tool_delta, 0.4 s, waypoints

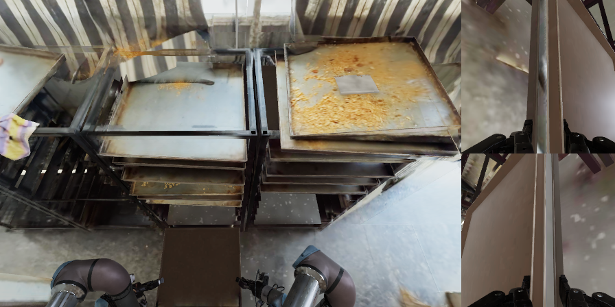R 45 1496 95, -70 61 38, 67 74 4, 36. L -401 1496 90, 69 61 38, 67 -74 -3, 35. Camera 1674, 0 85 53, 100 1 0

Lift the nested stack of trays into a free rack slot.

R533409430500500500464 L535589425499500501465
